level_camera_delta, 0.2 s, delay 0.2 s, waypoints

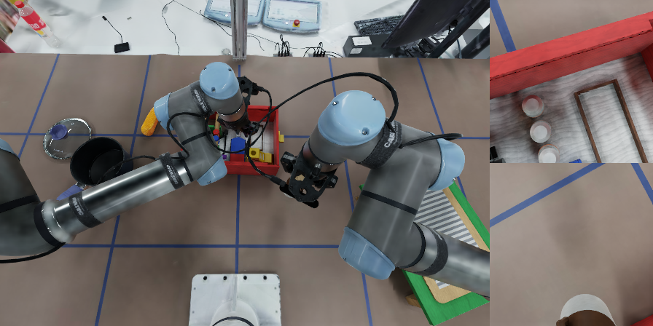R 153 579 177, 0 100 1, -87 -1 49, 30. L 0 690 377, 17 98 13, 93 -11 -36, 27. Camera 788, 1 93 36, 100 -1 0

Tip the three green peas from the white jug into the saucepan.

R501500501499500500470 L510422410541559469501
